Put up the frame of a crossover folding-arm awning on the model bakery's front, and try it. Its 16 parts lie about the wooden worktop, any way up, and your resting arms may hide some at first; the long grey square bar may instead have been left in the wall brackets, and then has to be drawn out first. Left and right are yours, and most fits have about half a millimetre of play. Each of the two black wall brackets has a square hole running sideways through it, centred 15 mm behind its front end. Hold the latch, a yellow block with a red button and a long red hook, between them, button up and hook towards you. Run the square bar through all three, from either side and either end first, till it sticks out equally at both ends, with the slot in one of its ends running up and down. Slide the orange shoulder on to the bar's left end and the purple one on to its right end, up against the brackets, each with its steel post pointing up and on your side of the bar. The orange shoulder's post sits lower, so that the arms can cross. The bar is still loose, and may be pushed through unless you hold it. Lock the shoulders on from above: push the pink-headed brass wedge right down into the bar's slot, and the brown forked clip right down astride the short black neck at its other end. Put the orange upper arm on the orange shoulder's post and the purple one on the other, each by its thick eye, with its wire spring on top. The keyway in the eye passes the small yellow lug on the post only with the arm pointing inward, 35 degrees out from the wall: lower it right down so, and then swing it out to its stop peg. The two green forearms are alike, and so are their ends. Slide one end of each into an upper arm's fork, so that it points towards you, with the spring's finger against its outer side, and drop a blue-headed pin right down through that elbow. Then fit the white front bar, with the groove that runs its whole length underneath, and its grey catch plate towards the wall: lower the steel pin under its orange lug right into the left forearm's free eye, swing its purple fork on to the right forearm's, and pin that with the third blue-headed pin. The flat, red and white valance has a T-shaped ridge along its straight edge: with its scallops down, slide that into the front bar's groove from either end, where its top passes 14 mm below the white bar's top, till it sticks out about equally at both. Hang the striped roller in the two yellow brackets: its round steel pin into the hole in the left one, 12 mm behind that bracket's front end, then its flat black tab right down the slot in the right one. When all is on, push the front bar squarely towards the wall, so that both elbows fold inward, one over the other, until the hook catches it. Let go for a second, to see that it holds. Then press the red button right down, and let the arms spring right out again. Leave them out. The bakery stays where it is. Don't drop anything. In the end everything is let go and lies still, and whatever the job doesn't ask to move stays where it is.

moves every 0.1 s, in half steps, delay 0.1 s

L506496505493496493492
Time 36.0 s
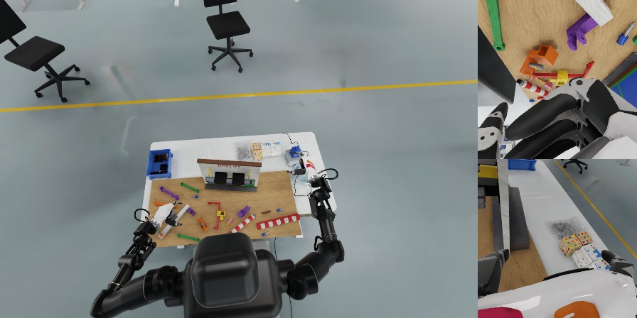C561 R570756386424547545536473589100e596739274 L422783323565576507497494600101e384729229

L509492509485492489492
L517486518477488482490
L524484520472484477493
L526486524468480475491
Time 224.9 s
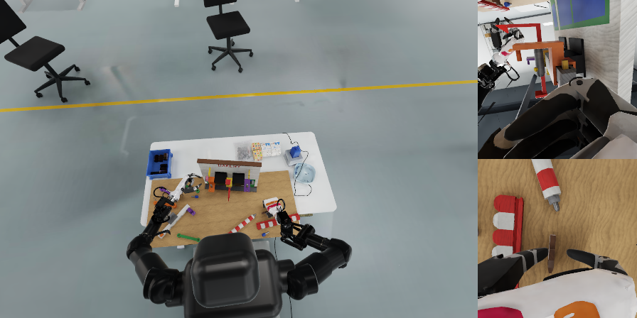C561 R540810335473596500470491595020e600734273 L446774363599502511489478597029e397739273

R505524494494502499500 L557524421508508521496
R500508498 L563520427508506523500
L568516430510506521500
L568510436512504521500
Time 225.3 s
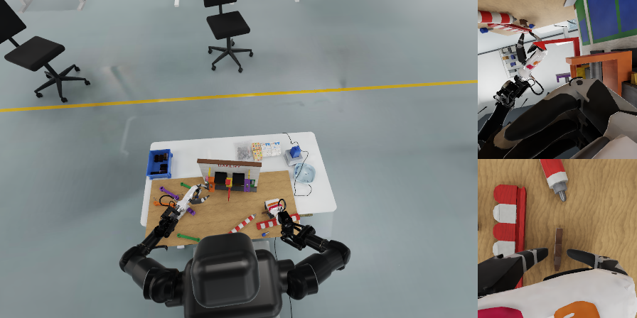C561 R542814334474596497471495596020e600736271 L459779348598517506499472596029e393741264

L572512438510504519500
Re499510490 L575510442511506517500
Re499512488 L574508454511504515500
R498504496 L571504464511502513500
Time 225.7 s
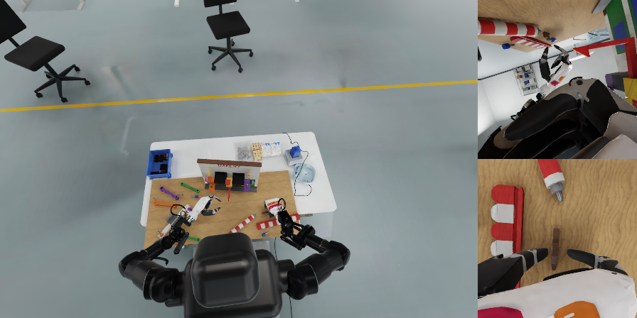C561 R542814335473596497471495596020e600737271 L474784334595531503508467594028e394743260

L562504477509502509500e531532487
L555502489508502505500e535534485
L545506496
L534504503
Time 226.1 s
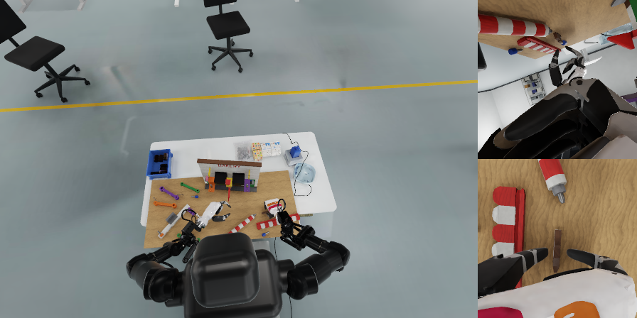C561 R542814335473596497471495596020e599737270 L486786328593537501513464592028e398747259

Re499508488 L513498511
Re499508488 L501494512
L493494515504496504500
L493494515504496504500
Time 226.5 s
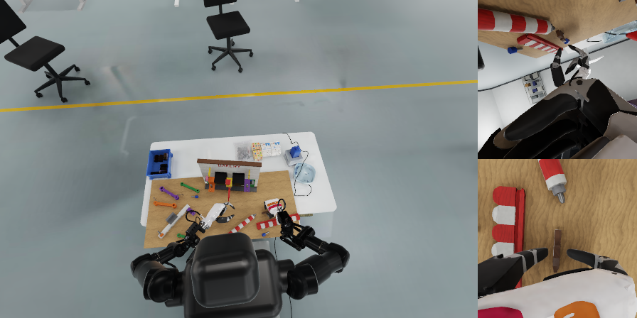C561 R542814334473596497471495596020e599738269 L491788326593537501513465593028e401750259

L495490514
L493490513
L495496508
L498498504
